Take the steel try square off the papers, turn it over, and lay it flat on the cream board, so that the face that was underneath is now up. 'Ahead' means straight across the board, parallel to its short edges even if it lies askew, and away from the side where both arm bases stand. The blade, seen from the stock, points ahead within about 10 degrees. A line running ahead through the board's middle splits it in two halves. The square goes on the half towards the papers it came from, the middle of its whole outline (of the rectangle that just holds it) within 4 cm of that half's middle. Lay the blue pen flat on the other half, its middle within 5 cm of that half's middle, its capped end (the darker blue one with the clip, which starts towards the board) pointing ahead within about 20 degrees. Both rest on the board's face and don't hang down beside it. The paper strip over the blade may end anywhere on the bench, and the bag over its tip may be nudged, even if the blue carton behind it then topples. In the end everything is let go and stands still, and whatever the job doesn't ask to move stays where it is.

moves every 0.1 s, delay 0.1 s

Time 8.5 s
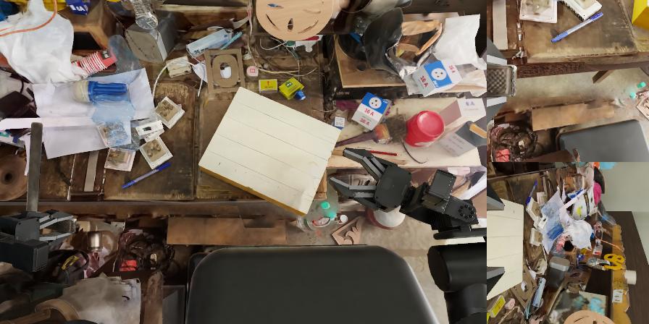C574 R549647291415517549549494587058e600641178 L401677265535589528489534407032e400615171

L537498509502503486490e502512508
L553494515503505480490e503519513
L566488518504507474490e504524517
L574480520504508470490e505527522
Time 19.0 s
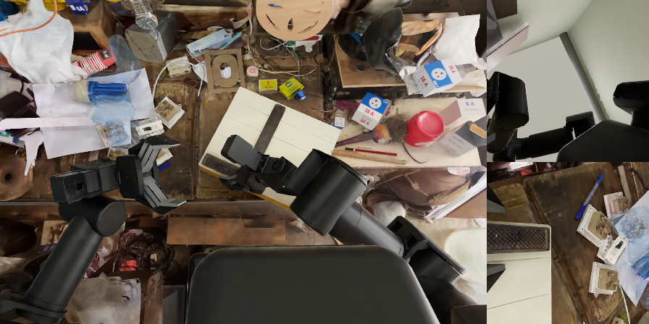C574 R492683299439574529543500590053e584652235 L479624281591460489508542410096e409643210

R501502500
hold
R503497500
R504493498
R510485497
R514479496501499502500e516495502
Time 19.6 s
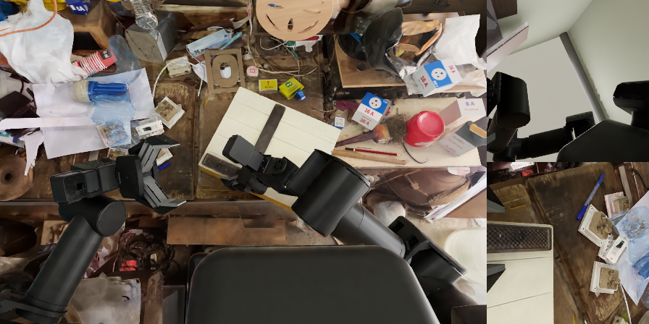C574 R494681298440575529544501590053e587651234 L479624281591460489508542410096e409643210

R524474497503499504500e530492494
R534473499504499506500
R538473498504498507500
R540474497504498507500
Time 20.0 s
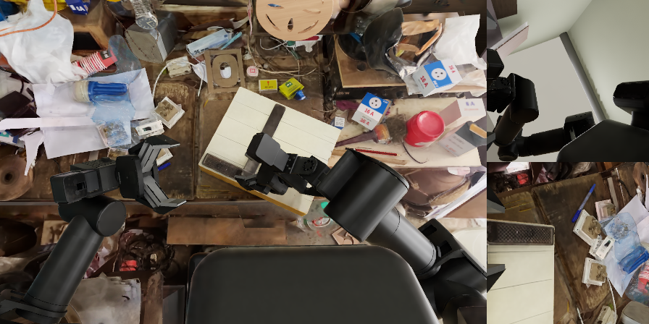C574 R504672297434569529541501591053e597649232 L479624281591460489508542410096e409643210

R532480498503499505500
R523487498502500503500
R510493498
R504498499
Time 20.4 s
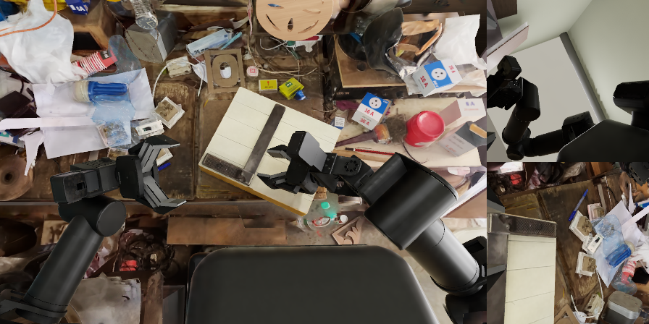C574 R515664296429563531540500592053e608645224 L479624281591460489508542410096e409643210

hold
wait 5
L502499501499501501500e499499502
L509498503497503502500e496497508
L518497507495506504500e492494517
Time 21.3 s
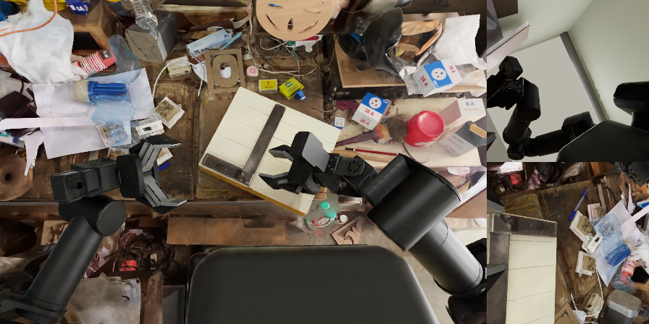C574 R515664296429563531540500592053e609644224 L479624282591461489506541409096e408642211

L527498509493508508500e488490525
L533501510490509512500e485485531
L536507509488509516500e482479534
L535517508488507521500e480473536
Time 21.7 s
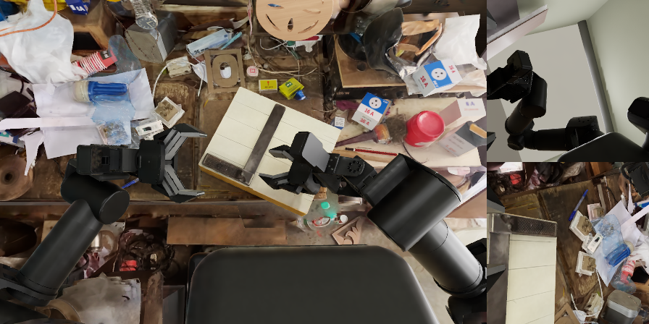C574 R515664296429563531540500592053e609644224 L493626287595473484490524403096e402636222

L530530508488505526500e479467535
L519542509488501531500e478462532
L504553511489497534500e478457526
L485561513491493537500e478454519
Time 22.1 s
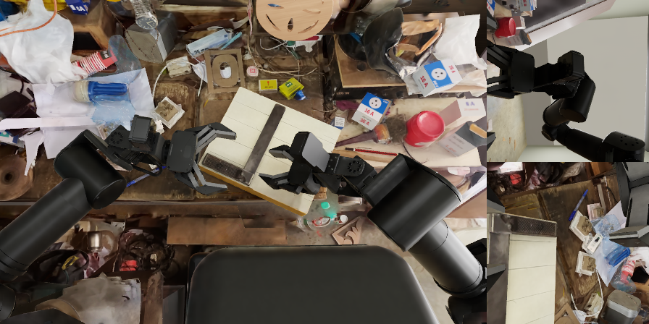C574 R515664296429563531540500592053e609644224 L501643291598511485485498401096e393622233

L464566515493488539500e479453511
L444564517496485538500e480454503
L427559516497484537500e482456496
L416549514498482535500e484461490
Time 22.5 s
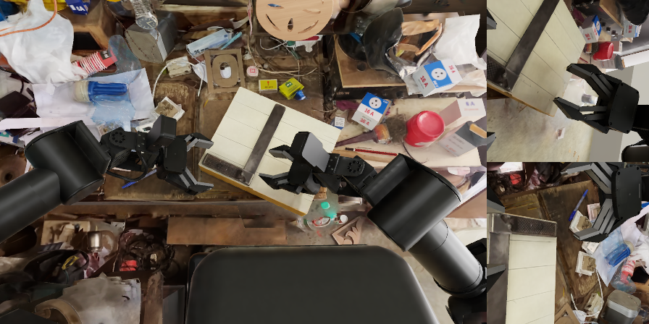C574 R515664296429563531540500592053e609644224 L485668296583555498507485401096e386607236

L411538511500482532500e486466485
L414528505500484528500e489472483
L422519500500485524500e492478483
L436512498500487519500e494483484
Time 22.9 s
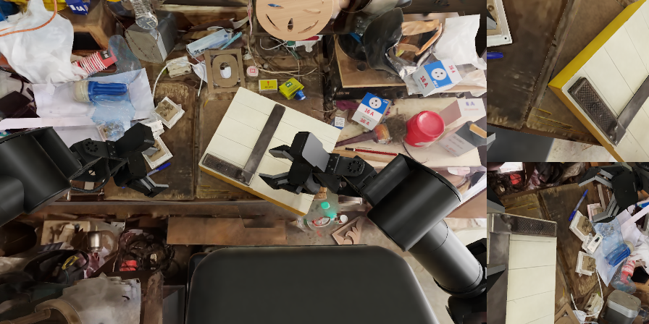C574 R515664296429563531540500592053e609644224 L445686298546588514540494408096e381594230

L453507496500491513500e496489487
L473502497501495507500e497493492
L489501499500498503500e499497496
L497500500
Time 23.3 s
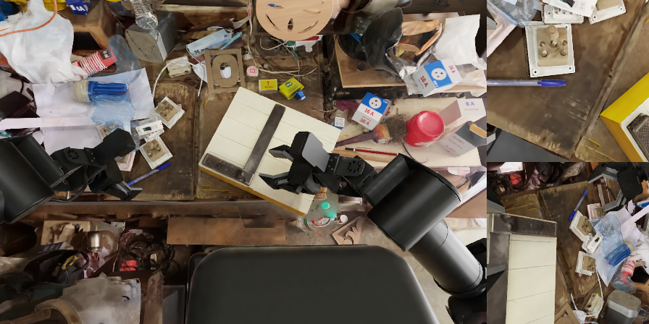C574 R515664296429563531540500592053e609644224 L432688297533593518548500412096e380590226

hold
hold
hold
R503500500 L501502500500500500460
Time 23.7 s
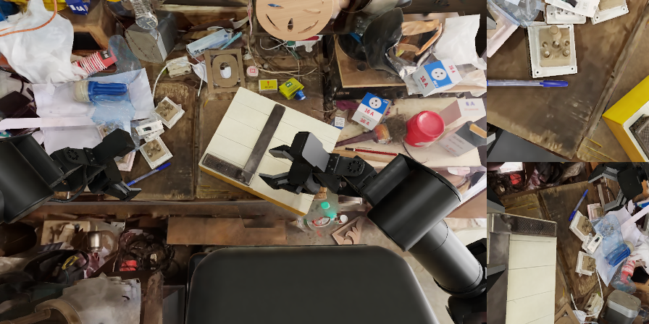C574 R515664296429563531540500592053e609644223 L433688297533593517548499412096e380590227

R506500499 L502504501500500500460
R510501499500499501500 L504507501500500500460
R513501498 L506510500500500500464
R517503499500501501500 L508512499500501500476
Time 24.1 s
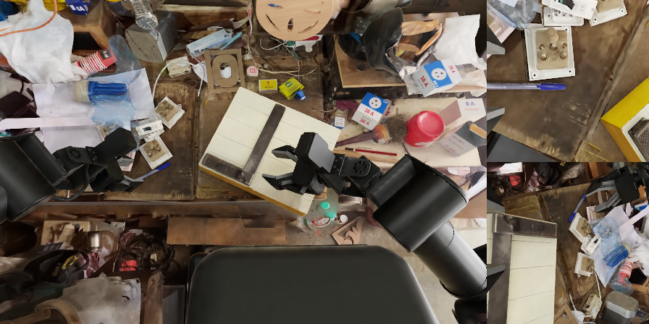C574 R518663295427562530538500592053e612643221 L434689298533593519548501412043e380591228

R516502498 L508512499499501500487
R516503497500500501500 L507512499
R515501498 L506511499
R516503498 L503510498
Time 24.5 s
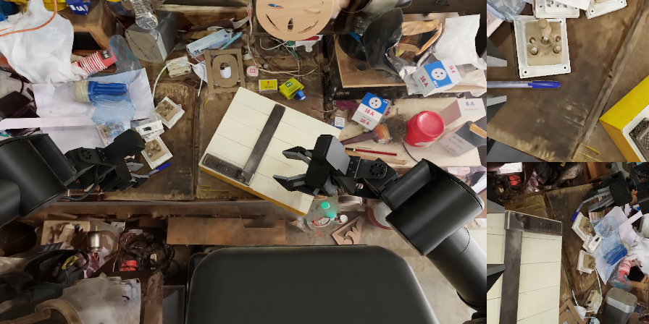C574 R524663295426560530538500593053e616640215 L436693299533593518547500412030e381593231

R515502499500500501500 L501510498
R515502498 L500508498
R517504498500500501500 L500506498
R516503498 L500504498500500500470
